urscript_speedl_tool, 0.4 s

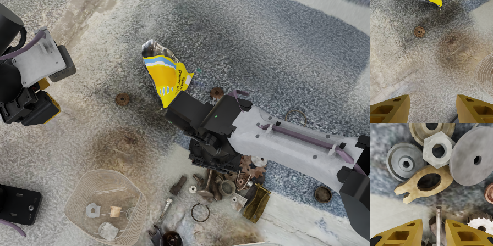R 57 811 211, -2 100 1, 97 2 -26, 20. L -233 608 272, 35 91 20, 48 0 -88, 42. Camera 842, 0 94 34, 100 0 0

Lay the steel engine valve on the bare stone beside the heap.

speedl(in_tool([-0.001, 0.002, 0.001, -0.01, 0.00, -0.01]), a=5) # right
rq_move(206) # right
speedl(in_tool([0.000, 0.000, 0.000, 0.00, 0.00, 0.00]), a=5) # left
rq_move(141) # left
